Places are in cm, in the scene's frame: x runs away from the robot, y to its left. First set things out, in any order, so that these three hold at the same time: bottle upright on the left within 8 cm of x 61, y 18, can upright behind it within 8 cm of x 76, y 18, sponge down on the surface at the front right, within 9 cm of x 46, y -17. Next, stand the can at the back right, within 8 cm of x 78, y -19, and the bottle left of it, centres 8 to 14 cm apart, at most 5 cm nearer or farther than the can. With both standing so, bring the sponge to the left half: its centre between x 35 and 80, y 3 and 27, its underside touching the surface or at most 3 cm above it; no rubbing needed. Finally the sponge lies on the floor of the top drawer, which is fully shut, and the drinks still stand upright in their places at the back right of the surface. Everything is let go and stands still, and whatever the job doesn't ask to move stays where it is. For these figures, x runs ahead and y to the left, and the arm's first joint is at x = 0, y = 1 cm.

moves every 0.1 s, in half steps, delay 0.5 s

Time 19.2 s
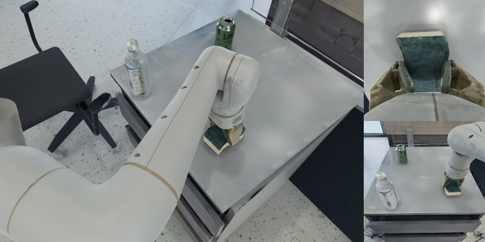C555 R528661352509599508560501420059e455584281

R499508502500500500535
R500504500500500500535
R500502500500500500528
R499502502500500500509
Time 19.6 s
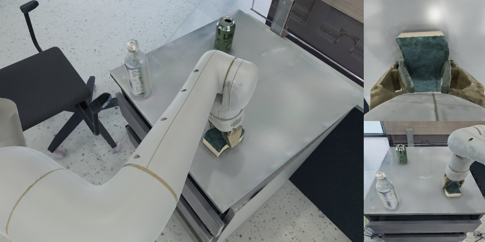C555 R528663351509599508560501420059e455584280

hold
hold
hold
hold
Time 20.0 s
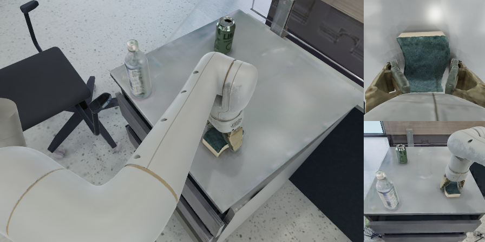C555 R528664351509599508560501420088e455584281

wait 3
R496474499
R492448497
R475426507505494496500
R460422516511486495500
R446436525517476493506
R442452527519472491506
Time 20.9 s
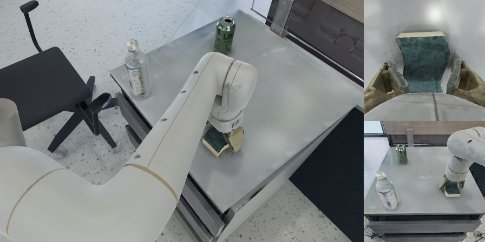C555 R528664351509599508560501420093e454584280

R462472512512484494500
R464474514512484494500
R450470523517474493500
R461474514513482495500
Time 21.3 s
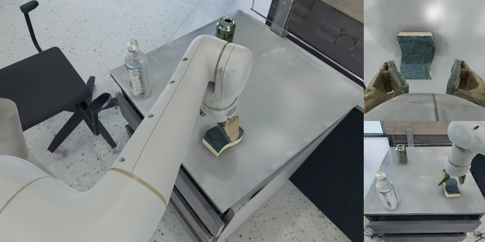C555 R522652354510599513565503424094e450583276

R462476512512484494507
R447472524516476491507
R460476516512482494500
R461476514513482495505
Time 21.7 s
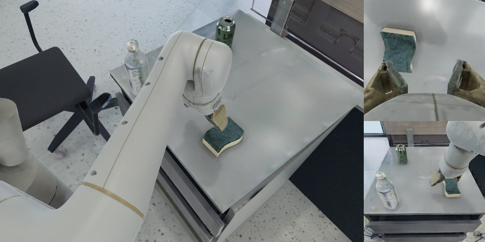C555 R513646359511596524577507437098e444583270

R448472525517474493500
R460476516512484494500
R460476516512484494500
R446472525517474493500
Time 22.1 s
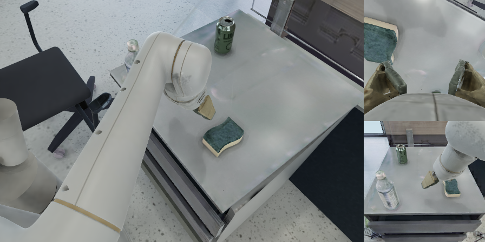C555 R505642363511593535586509449105e438583264

R460476516513482495500
R460476516512482494507
R447472527516474491507
R460478518511482495500
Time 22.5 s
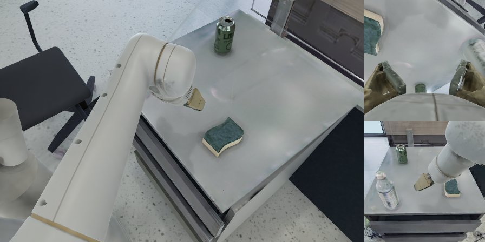C555 R497638367509589545592509462109e433584259

R460478516512482496505
R452474520516478494500
R461476517512484494500e486506485
R468480514509486494500e490504490
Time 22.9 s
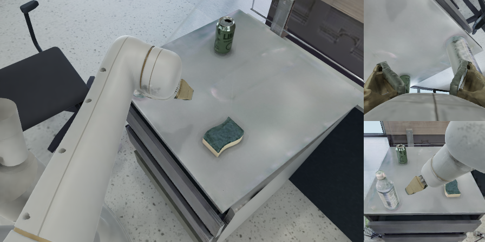C555 R488634371505584555597508478114e430585255

R472482512510486497500
R473484510510488497500
R477486508507490497500
R481490506507492497500
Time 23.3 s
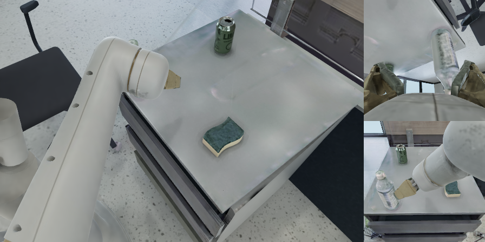C555 R479630376500578562600506493120e429587252

R489494502504494498500
R492492501503496500505
R490492503503496500505
R490492503504496498500
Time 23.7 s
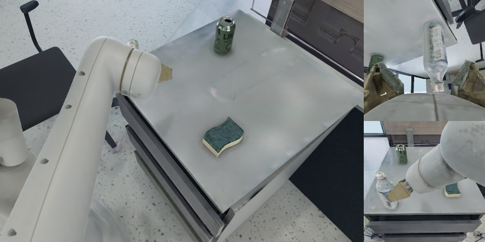C555 R474627379496574567600504502120e428588251

R489492502504496498500
R488492504504496498500
R488492504504494498500
R492494501
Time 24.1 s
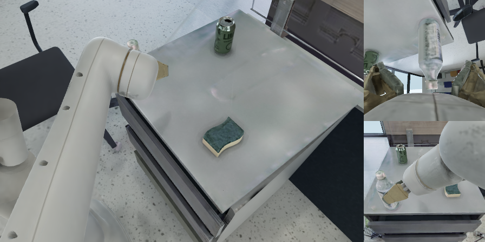C555 R471626380494573568600502506123e429588250

R498496499
hold
hold
hold
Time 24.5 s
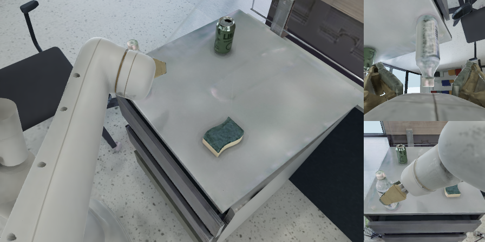C555 R470625381493571570600501509124e429589249

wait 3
R497516518
R495534535
R493550549499500502495
R495556553499500502495
R495548545
R494542537497500500490
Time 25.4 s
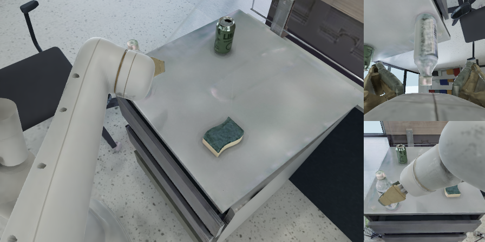C555 R469625381493571570600500510124e429589249

R494536533497500500491
R498532528497498500495
R498526523
R497520518
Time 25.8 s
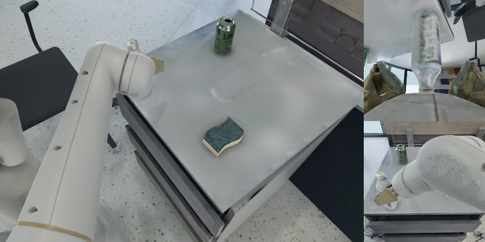C555 R468633390493570571600501509120e433587254

R497518515500500500489
R498516513500500500489
R498514510499500502494
R498512510
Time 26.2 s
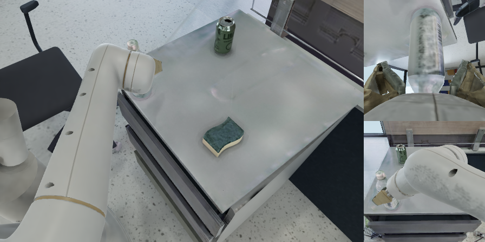C555 R467639396493571570600501510111e436585259

R499512509
R499512509
R499510509
R499508509
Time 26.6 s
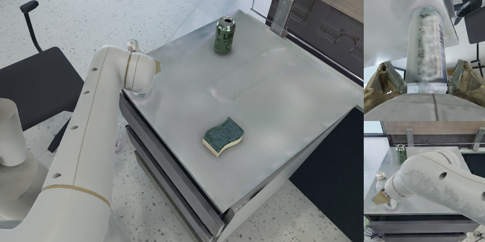C555 R467642399492571570600501510101e438585261

R499506504498500499460
R500504503498500499460
R499502502500500500460
R500502500500500500460
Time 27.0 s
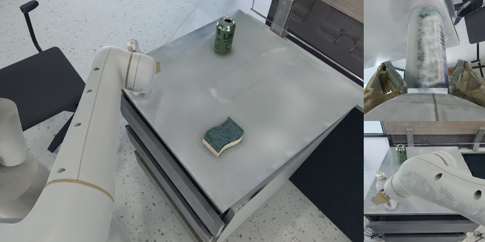C555 R467643400492571570600502509101e439585262

R500502500500500500460
R500502500500500500460
hold
hold
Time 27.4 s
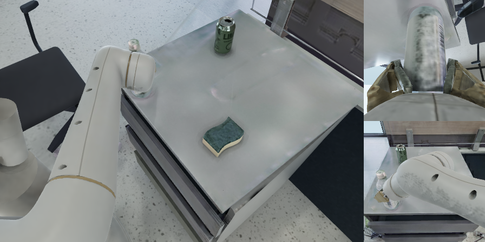C555 R467644401493571570600501510072e439584263

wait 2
R504476505
R509452509
R528454530502508501490
R544472545500514500490
R543486547500514500490
R543492547500514500490
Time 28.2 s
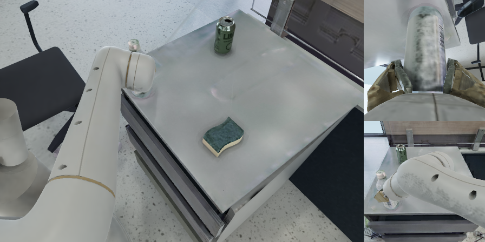C555 R467644401492571570600501510072e439584264

R548496550500516500490
R547500552500516500490
R547500555500516500490
R546500557500516500490
